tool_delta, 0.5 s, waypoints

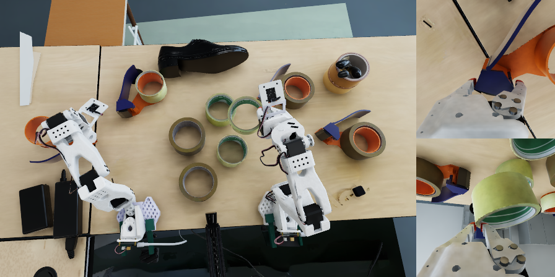R 132 536 218, -18 65 73, -96 2 -26, 6. L -308 619 172, -5 100 4, -90 -7 44, 52. Camera 696, 2 96 26, 100 -2 0

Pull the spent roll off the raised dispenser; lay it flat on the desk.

R516494504502504503494 L499499527510506500461
